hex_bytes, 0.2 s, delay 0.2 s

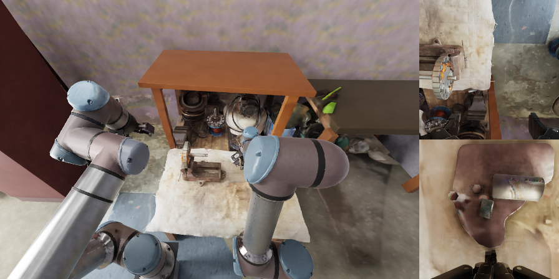R 200 877 605, -2 100 0, -10 0 -100, 0. L -292 473 496, 0 87 49, -100 -1 1, 87. Camera 895, -1 71 70, 100 1 0

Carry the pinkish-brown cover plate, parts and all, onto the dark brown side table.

80F7FE81C800800800FF2800800800800800800000
